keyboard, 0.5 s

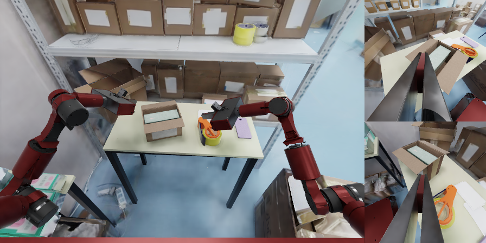R 97 511 548, -73 54 42, 50 0 86, 0. L -211 467 588, 47 57 67, 82 1 -58, 0. Base. Head 0 45. Camera 717, 0 70 71, 100 0 0

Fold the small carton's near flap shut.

B 24 1 0.4
